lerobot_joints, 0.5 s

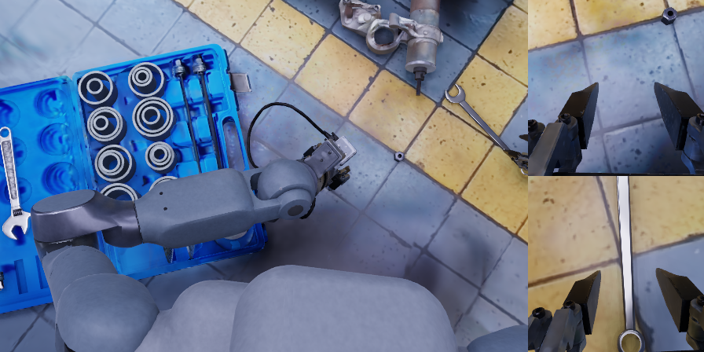R joints -30 34 -40 48 38 3 -40, 452 -457 59, 34 37 -87, 74 -67 0, 49. L joints 39 -62 44 -100 -61 42 -36, 359 -68 134, 38 -36 -86, -68 -73 1, 46. Camera 98 57 1442, 16 2 -99, 12 -99 0
{"right_j1.pos": -30.3, "right_j2.pos": 33.6, "right_j3.pos": -39.9, "right_j4.pos": 47.8, "right_j5.pos": 38.4, "right_j6.pos": 2.7, "right_j7.pos": -40.2, "right_grip.pos": 48, "left_j1.pos": 39.0, "left_j2.pos": -62.0, "left_j3.pos": 43.9, "left_j4.pos": -100.0, "left_j5.pos": -60.7, "left_j6.pos": 42.5, "left_j7.pos": -35.7, "left_grip.pos": 45}

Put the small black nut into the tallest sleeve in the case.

{"right_j1.pos": -30.3, "right_j2.pos": 33.6, "right_j3.pos": -39.9, "right_j4.pos": 47.8, "right_j5.pos": 38.4, "right_j6.pos": 2.7, "right_j7.pos": -40.2, "right_grip.pos": 49, "left_j1.pos": 27.3, "left_j2.pos": -81.2, "left_j3.pos": 56.8, "left_j4.pos": -71.4, "left_j5.pos": -56.9, "left_j6.pos": 36.9, "left_j7.pos": -21.2, "left_grip.pos": 46}
